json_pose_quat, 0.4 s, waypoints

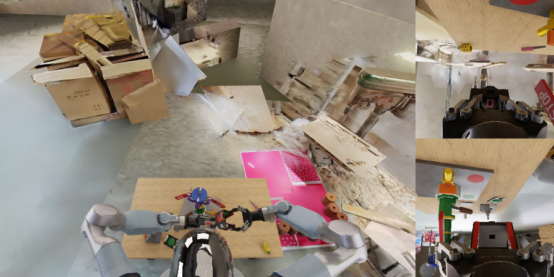R 375 -149 533, -4 93 -36, -100 -4 3, 96. L 370 -91 516, 3 -99 -16, 100 4 -3, 28. Camera -59 1 1676, 68 -3 -74, -1 -100 2
{"right": {"position": [0.375, -0.149, 0.533], "rotation": [0.386, -0.587, 0.577, 0.416], "gripper": 0.096}, "left": {"position": [0.370, -0.091, 0.516], "rotation": [0.459, 0.519, 0.555, -0.460], "gripper": 0.028}}

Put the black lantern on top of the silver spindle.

{"right": {"position": [0.373, -0.140, 0.530], "rotation": [0.387, -0.586, 0.576, 0.418], "gripper": 0.057}, "left": {"rotation": [0.459, 0.519, 0.556, -0.459], "gripper": 0.009}}
